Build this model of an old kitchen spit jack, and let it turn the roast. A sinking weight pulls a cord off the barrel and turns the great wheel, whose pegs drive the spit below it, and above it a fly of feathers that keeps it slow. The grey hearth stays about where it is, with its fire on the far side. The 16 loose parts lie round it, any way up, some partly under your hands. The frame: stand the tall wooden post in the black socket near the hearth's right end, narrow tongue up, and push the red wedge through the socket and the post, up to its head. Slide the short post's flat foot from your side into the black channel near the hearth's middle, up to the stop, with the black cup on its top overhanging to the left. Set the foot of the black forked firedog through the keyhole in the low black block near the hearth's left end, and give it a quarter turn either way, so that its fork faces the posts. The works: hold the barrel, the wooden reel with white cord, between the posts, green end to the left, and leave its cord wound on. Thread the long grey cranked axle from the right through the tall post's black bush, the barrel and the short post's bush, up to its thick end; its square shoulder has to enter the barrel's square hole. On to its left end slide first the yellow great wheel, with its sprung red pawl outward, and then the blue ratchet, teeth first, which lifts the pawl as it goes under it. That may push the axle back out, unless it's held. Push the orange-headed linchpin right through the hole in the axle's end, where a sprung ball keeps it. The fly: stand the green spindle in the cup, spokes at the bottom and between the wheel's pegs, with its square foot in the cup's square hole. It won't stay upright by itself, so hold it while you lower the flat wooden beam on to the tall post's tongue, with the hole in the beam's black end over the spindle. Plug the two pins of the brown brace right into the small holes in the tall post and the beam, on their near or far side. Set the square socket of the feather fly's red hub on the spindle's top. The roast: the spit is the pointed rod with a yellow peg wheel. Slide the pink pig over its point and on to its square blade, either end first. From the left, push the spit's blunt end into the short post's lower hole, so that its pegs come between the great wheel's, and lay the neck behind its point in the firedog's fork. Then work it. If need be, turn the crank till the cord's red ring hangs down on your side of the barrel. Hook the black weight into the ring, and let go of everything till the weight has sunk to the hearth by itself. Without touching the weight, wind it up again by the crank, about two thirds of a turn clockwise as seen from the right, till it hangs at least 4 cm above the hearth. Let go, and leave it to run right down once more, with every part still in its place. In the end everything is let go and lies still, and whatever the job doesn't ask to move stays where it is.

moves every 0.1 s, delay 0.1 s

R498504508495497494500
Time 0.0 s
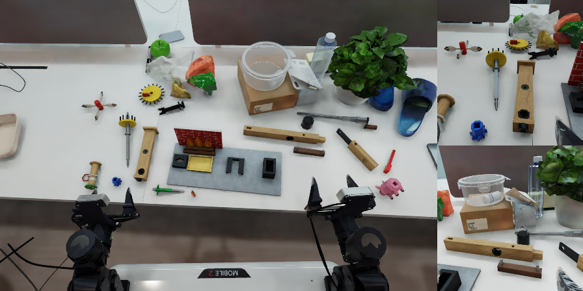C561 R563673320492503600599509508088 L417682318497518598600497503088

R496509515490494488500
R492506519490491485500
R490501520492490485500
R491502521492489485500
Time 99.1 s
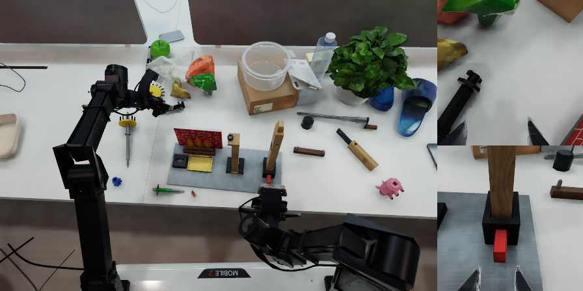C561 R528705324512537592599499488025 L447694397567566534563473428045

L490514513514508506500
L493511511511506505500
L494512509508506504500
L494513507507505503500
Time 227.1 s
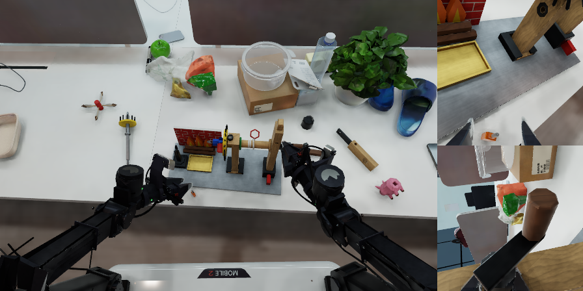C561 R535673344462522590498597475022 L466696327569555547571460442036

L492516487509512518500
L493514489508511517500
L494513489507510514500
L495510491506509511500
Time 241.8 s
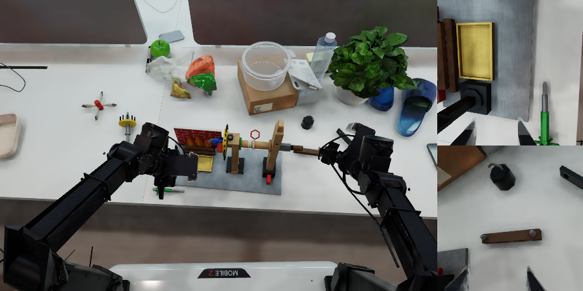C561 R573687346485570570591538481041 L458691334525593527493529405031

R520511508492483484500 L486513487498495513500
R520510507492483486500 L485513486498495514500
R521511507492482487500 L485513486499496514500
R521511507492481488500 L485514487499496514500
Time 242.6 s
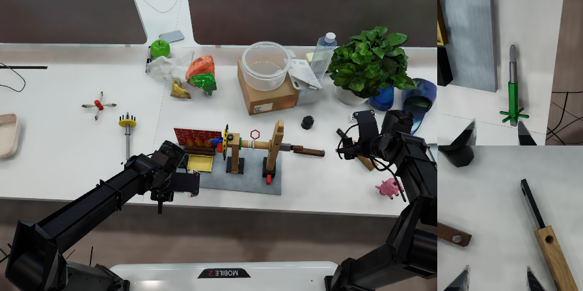C561 R591696354488586549598504518041 L450700327492596527492527404031

R516509505494482496500 L493504494499498505500
R512507504495485497500 L496502497
R505504501497490499500 L496502497
R503503501498491500500 L497502496
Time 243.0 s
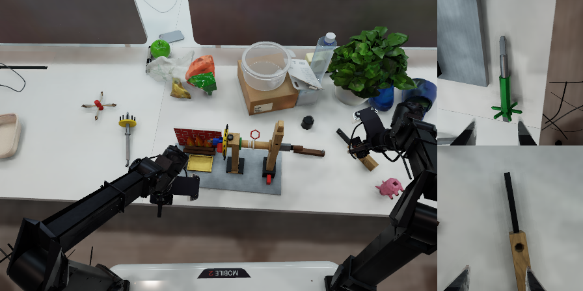C561 R599700357485590540593499536041 L448701326486595527492526404031

R504502501498492500500 L497501496
R504502502498492500500 L497501497
R504502501498493501500 L498501498
R503502501498493501500
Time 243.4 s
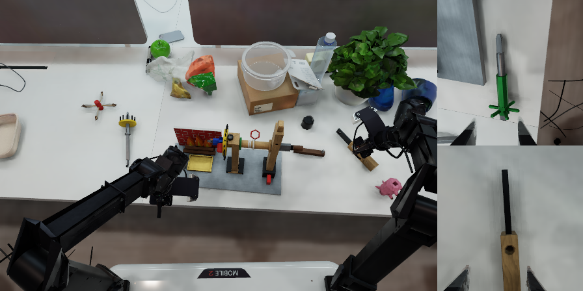C561 R601701358484592537590498544041 L448701325485595527492526404031

R502502500498493501500
R502502500498494501500
R500501500499496502500
R498500499499497502500
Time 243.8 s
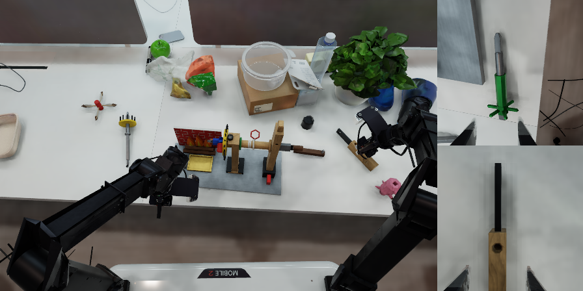C561 R604702359483592534587498550041 L448701325485595526492526404031

R496498499
R496498499
R496499499
R496499499
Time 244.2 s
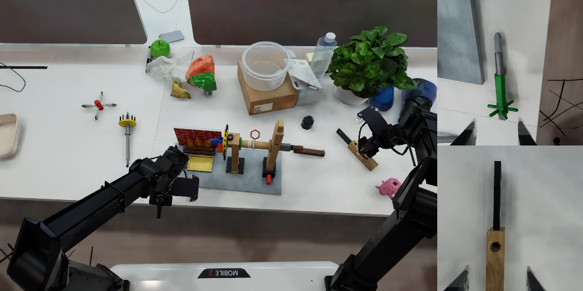C561 R604702359482593533586499551041 L448701325485595526492525404031

R497499500
R498499500
hold
hold
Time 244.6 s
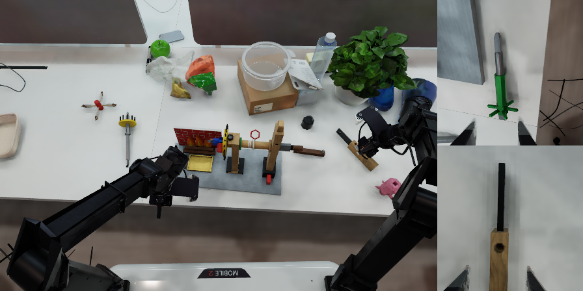C561 R604702359480592533586500551041 L448701325485595526492525404031

hold
R497509504 L498510503
R496516506 L497517505
R496519507501500500500 L497519507
R498516506 L499515507
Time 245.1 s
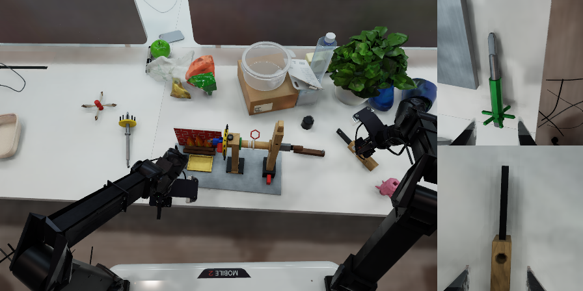C561 R602706360480592532585500553041 L446705325484595526493525403031

R499512506 L500512506
R499507504 L501507504
R499506503 L501506504
R499507503 L500507504
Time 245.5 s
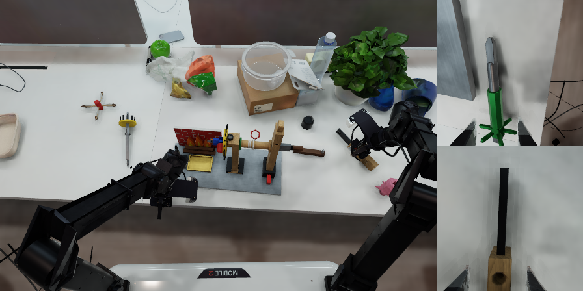C561 R602709362480592533585500553041 L446709326484595526493525404031

R499509503 L500508504
R499509503 L501508504
R499508503 L501508503
R500507502 L501506503
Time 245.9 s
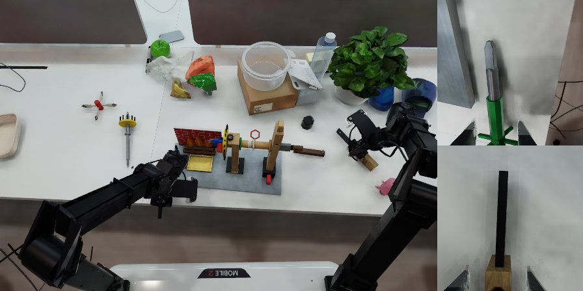C561 R601712363480592533585500553041 L445712327484595526493525404031

R501504501500501500460 L501503502500501499468
R501502500500501500460 L501501502500501499468
R501501499500501500473 L502501501500501499482
R501501499500501500485 L502501501500501499489
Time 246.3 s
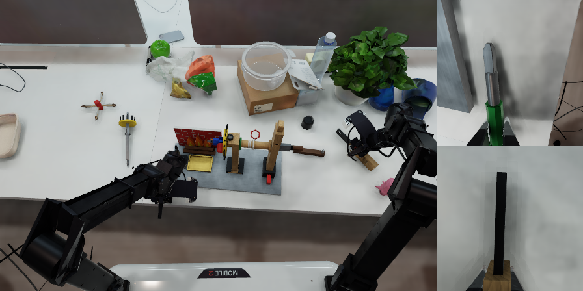C561 R601713363479592533585500553016 L445713328484595526493526404011

R501501500500501500485 L502501501500500499489
R501501500500501500485 L502500501500500499489
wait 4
R501489499 L501489500
R501478499 L501477500
